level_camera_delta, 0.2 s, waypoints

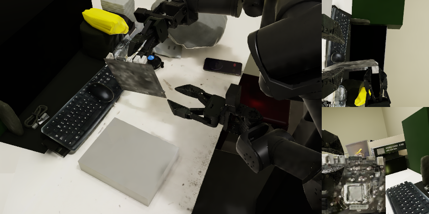R -91 691 793, -55 20 -81, 29 96 4, 24. L 39 738 670, -88 4 48, 48 -8 88, 49. Camera 971, 0 76 64, 100 0 0

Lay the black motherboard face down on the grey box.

R493494493489509495476 L502499511502502503500
